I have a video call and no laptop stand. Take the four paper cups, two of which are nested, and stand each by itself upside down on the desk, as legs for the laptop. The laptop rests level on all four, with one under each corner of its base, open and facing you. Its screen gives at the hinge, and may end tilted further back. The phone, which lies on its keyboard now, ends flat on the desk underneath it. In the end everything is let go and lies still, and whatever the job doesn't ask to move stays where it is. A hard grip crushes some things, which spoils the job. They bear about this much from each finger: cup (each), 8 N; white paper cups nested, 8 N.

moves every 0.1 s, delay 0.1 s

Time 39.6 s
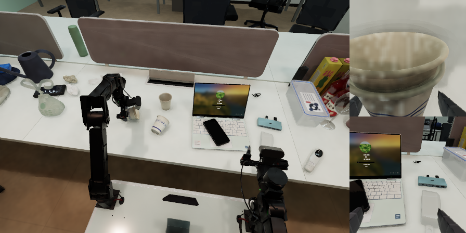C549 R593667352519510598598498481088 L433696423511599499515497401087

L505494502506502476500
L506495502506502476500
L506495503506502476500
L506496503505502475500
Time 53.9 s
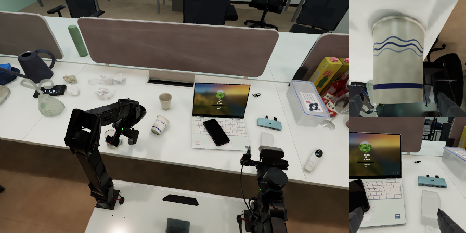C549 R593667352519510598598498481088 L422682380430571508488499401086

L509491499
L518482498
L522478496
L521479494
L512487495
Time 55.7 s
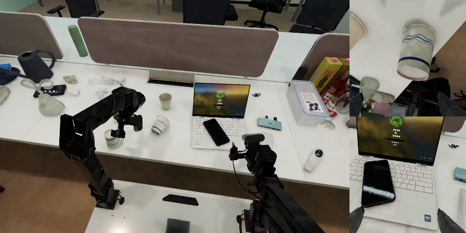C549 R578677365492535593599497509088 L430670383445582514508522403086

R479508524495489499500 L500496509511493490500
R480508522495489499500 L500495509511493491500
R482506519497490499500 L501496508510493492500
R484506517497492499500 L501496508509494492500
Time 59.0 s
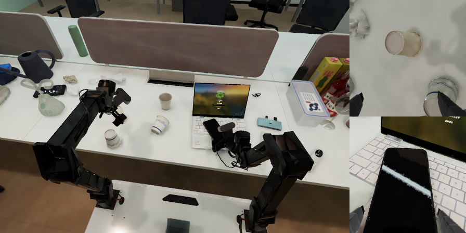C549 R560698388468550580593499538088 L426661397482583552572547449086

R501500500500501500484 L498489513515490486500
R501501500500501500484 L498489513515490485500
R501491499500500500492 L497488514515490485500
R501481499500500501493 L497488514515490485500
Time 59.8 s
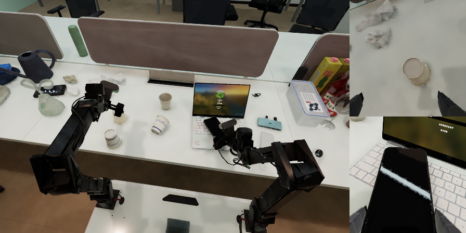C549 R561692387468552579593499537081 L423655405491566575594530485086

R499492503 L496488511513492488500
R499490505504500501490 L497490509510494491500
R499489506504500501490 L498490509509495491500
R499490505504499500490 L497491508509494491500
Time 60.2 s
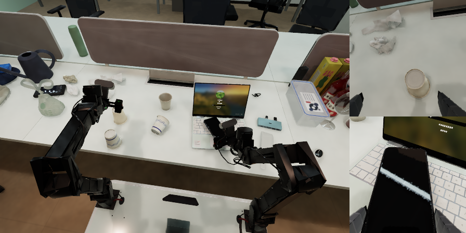C549 R561691386468553579593500537081 L422653407492558581598519496086

R499492504503499500490 L496490508510494491500
R499496502 L498492506507496494500
L498492506507496494500
L498492506508496493500
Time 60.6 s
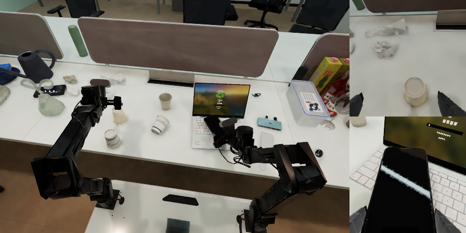C549 R560689387468551580593500537081 L421651409491552585599510504086

L496490507509495492500
L497490507508496493500
L498493505506497496500
L500496503503499498500
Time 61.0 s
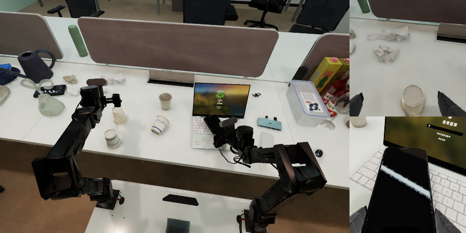C549 R560689387468550580593500538081 L420649411490546588599502510086

L500496502
L500496502
L500496501
L500496501
L500497501
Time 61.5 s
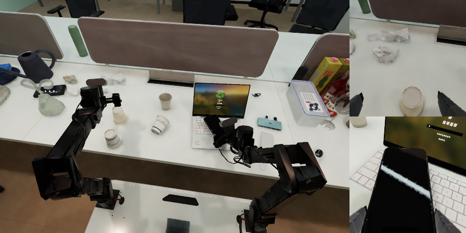C549 R560689388468550580593499538081 L420649411490545589599500511086

L500498501
hold
hold
hold
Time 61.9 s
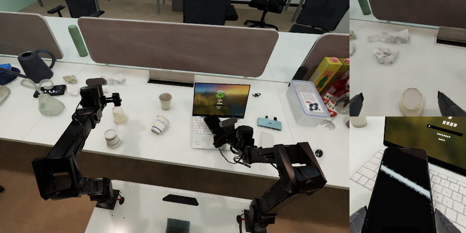C549 R560689388468550580593499538081 L420648411490544589599500511086

hold
R486496502500501500490
R472492505
R464490506499502501490
R478495504498503501490
R480498503497505500490
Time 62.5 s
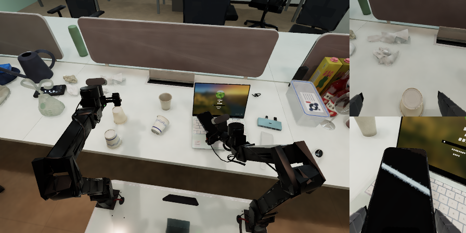C549 R550684390466548581592499539081 L420648411490544589599500511086

R475499504496505499490
R467495504497504500490
R478498502497504500490
R481499502497505499490
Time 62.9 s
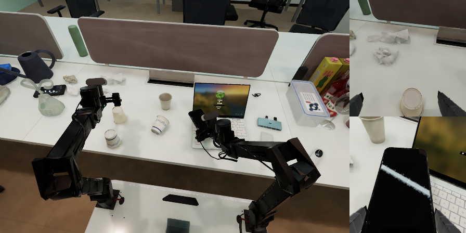C549 R538681391467550580593499538081 L420648411490544589599500511086

R476498504497506499490
R468495504498505499490
R478497502499503499490
R481499501498505499490
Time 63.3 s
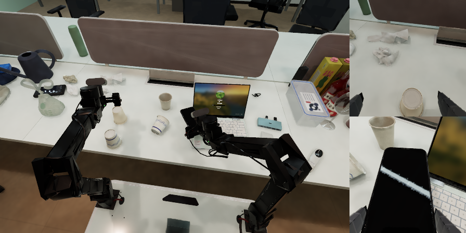C549 R526679393469551580593500536081 L420648411490544589599500511086

R477498502498506498490
R469496502499505499490
R478498501499504499490
R481500501499505498490
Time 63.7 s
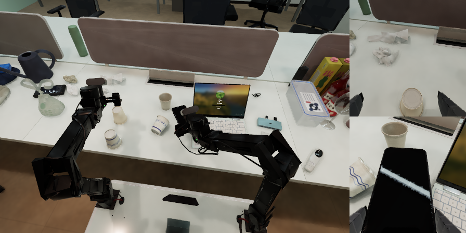C549 R515676393470551581594500534081 L420648411490544589599500511086

R477499502499506498490
R470497501500506499490
R479499500499505499490
R481502500499506498490
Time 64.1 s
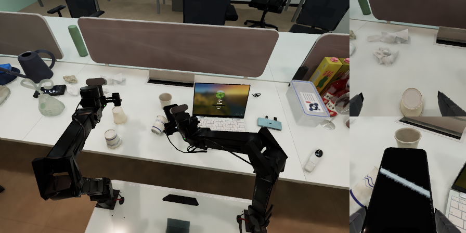C549 R503674394472551581595500533081 L420648411490544589599500511086

R477502501500506498490
R470501500501506498490
R479501499500504498490
R481504499500505498490
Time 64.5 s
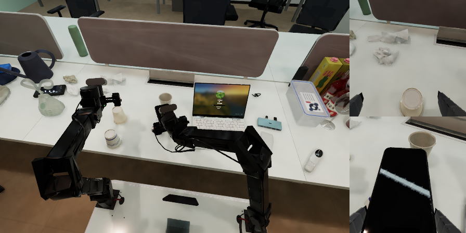C549 R491674393474551582595500531081 L420648411490544589599500511086

R478505500500507498490
R471506499501507498490
R480505497500505498490
R483508497501505498490
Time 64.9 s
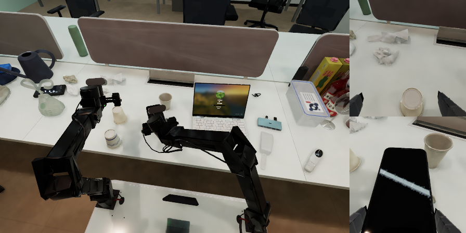C549 R479675393475551582596500529081 L420648411490544589599500511087

R480511499501507497490
R480512499501507497490
R477515494500505498490
R476516495501505498490
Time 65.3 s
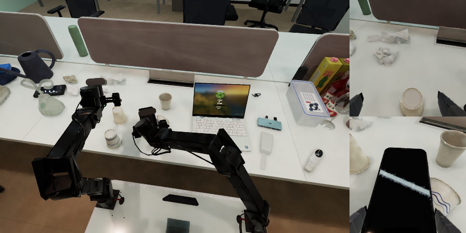C549 R469679392477551583596500527081 L420648411490544589599500511087

R481518497502506498490
R486519497501506498490
R492518499501506498490
R496516500501506498490
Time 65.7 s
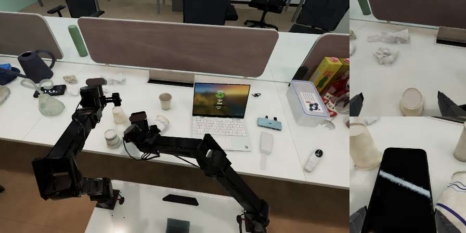C549 R458686390478551583597501526081 L420648411490544589599500511087

R498515500502505498490
R498515500502505498490
R499514500502505498490
R501513501502505498490
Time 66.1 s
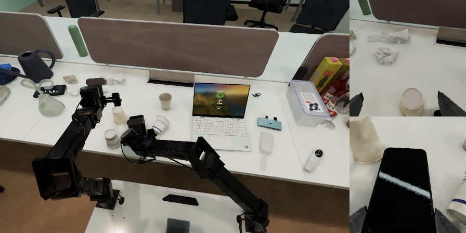C549 R455693390479552583597501525081 L420648411490544589599500511087

R504512501502505498490
R506511502503505498490
R506511502503505498490
R507513502503504498490
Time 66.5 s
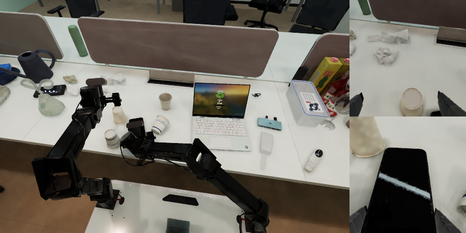C549 R453698390479552583597501524081 L420648411490544589599500511087

R507510501502504498490
R507504501502504498490
R507500501502504498514
R507500501502504497509
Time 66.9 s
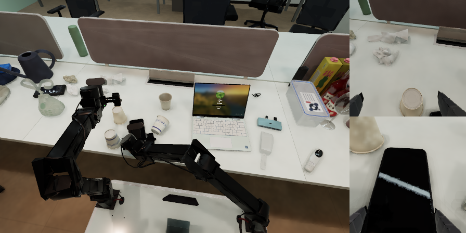C549 R453700390479551583597502523081 L420648411490544589599500511087

R507501501501504497506
R508506498500503496500
R506508497499501496500
R504506498499501497500
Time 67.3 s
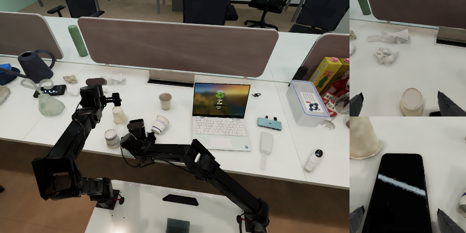C549 R454699391481549585598501521087 L420648411490544589599500511087

R504492497
R505479495
R506462485
R506450477
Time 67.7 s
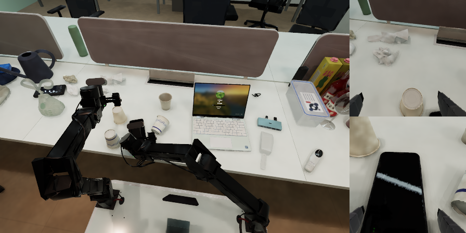C549 R456695389483551584598498520088 L420648411490544589599500511087

R503465482
R501487493
R502503500
R503503502
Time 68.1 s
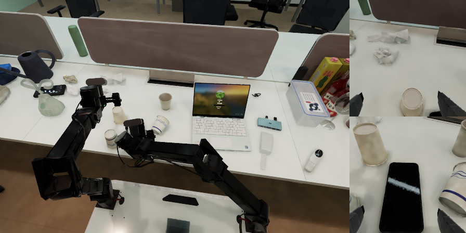C549 R455683383482550585598499521088 L420648411490544589599500511087

R502502501
R501502501
hold
hold
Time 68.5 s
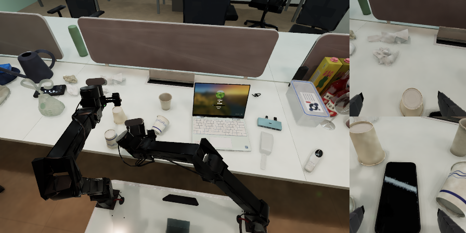C549 R456684384483550585598499520088 L420648411490544589599500511087

hold
R512498509498501501474
R524495517497503503474
R531491522497504505486
R521488516499503505500
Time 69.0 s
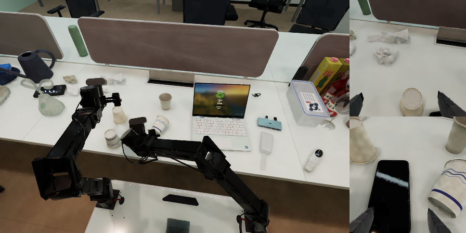C549 R463685387486553584598499517063 L420648411490544589599500511087

R518490513498502505460
R521493512497502505460
R528491518497503506460
R521491516498503505472
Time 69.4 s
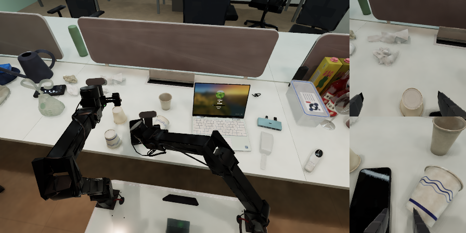C549 R472683393487554583599504512021 L420648411490544589599500511087

R520491512498502505487
R523492510497502505500
R528489514498503505500
R522490513499502504500
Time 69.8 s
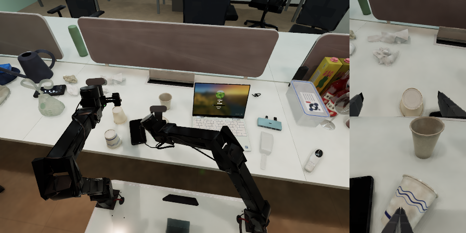C549 R482681399489557582599509507000 L420648411490544589599500511087

R521491509498502504500
R524490508498502505500
R530488511498503505500
R523490510498502504500
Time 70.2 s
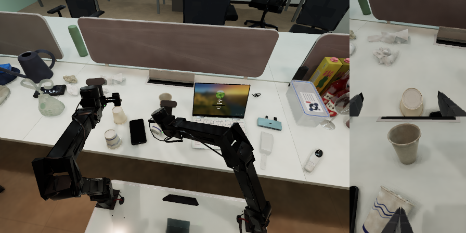C549 R493678403491558581599513501000 L420648411490544589599500511087

R521490507498501504500 L511508496500503500500
R525490506497501504500 L522517493500507500500
R531488509498503504500 L529523490500509500500
R524491507499502503500 L520514493501506500500
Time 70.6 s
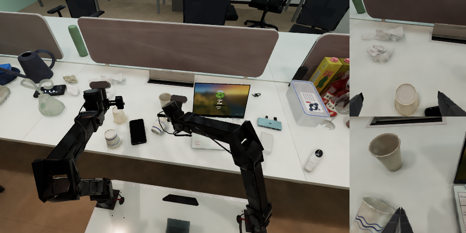C549 R504674407492560580598518496000 L425653410495545589600500506087

R522492505498501503500 L520512494501507501500
R525491505497501504500 L523516492501508501500
R532487508498503504500 L528523489500509500500
R523491506498502503500 L520515493501506500500
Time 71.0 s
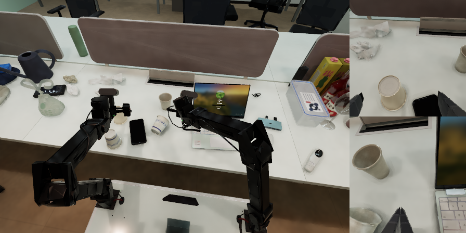C549 R515671411494561579597521491000 L434659406504544590600500496087

R521493504498501503500 L520513493501507500500
R525492504498501504500 L523516491501508500500
R533487507498503504500 L528521489500509500500
R523490505499502503500 L520514492501506500500
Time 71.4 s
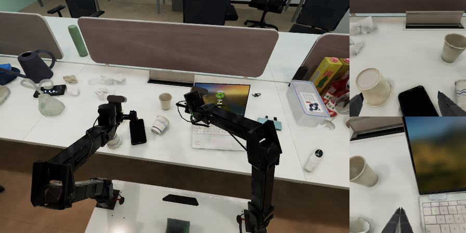C549 R526668414495563578596525486000 L443666403513544589599500486087

R521492504498501503500 L519513492501506500500
R525490505498501504500 L523517490501508500500
R533487507498502504500 L527522488500509501500
R523489505500501503500 L518515492500506501500
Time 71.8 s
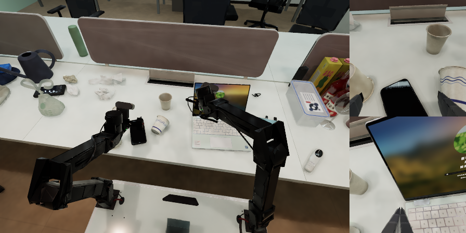C549 R537665416497565576594528480000 L452672399522544587597500476087

R520490503500500503500 L518514491501506500500
R524490504499501504500 L522517489501508500500
R533488506498502504500 L527522486500509500500
R521491504 L517512492500506500500
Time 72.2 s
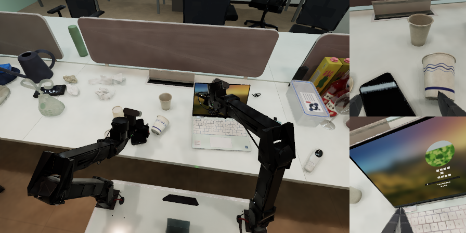C549 R548662419498565576592532475000 L460679395531544584594500466087

R516491502500500502500 L514510492501505500500
R516491502499500502500 L516511491501505500500
R519490504500500503500 L516514490500505501500
R515491503 L511509494500504500500
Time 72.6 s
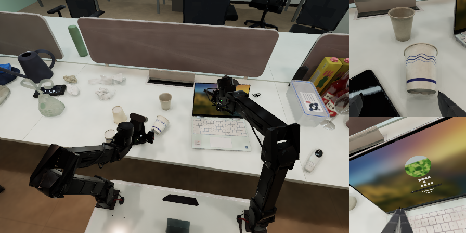C549 R557660420499566575590534471000 L467683391538544582591500458087

R509494501500499502500 L507508495
R507493501 L507507495500502500500
R507492501 L506507495500502501500
R506493501500499501500 L504505496
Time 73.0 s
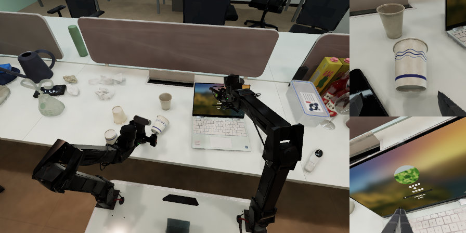C549 R562659421499567574588535470000 L471686390541543580589500454087

R504494501 L504505496500501501500
R504495501 L503506496499501500500
R505496501500499501500 L503506496499502500500
R504496501 L503505497
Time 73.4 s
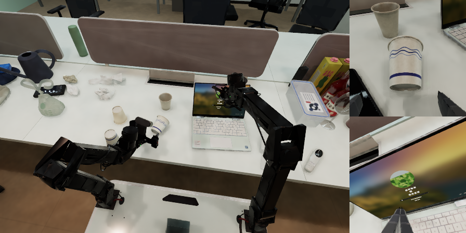C549 R565657422499567574588536469000 L472687389542544579588500453087

R501497500 L502504497
R497498500 L501503498
R497498500 L500503498
R497498500 L500503498
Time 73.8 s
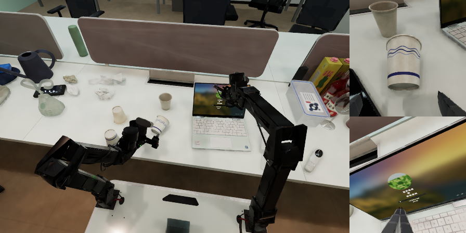C549 R566657422499567574587536468000 L473687388543544579588500452087

R497499500 L500502498
R498499500 L500502499
L499502499
hold
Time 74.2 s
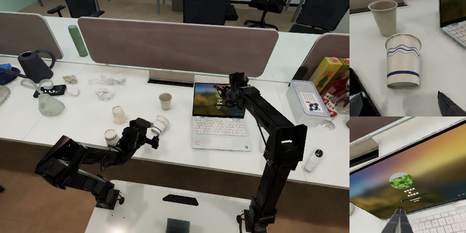C549 R566657422498567574588537469000 L473688388543544579588500452087

hold
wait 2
L507505512
L514511523
L516510528
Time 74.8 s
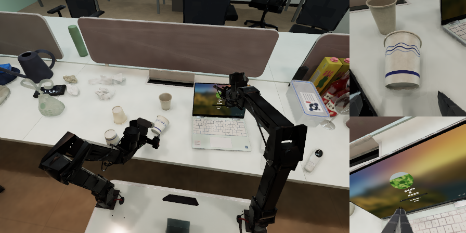C549 R565657422498567574588537470000 L474690390543545578588500452087

L515508527
L509503517
L507504514
L508505516
